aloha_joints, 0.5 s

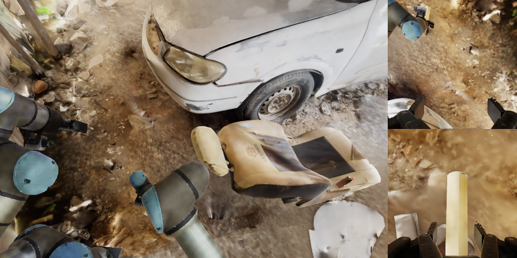R joints 136 -27 89 -153 -93 61, 381 229 -53, 5 -2 -100, 25 97 -1, 55. L joints 73 -127 113 -103 -82 -14, 372 395 605, 47 2 -88, 0 100 2, 88. Camera -51 -57 1171, 63 4 -78, 7 -100 0
[1.269, -2.209, 1.973, -1.803, -1.423, -0.245, 1.00, 2.367, -0.477, 1.550, -2.671, -1.628, 1.059, 0.63]

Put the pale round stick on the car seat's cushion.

[1.269, -2.209, 1.973, -1.803, -1.423, -0.245, 1.00, 2.365, -0.455, 1.539, -2.682, -1.628, 1.056, 0.64]
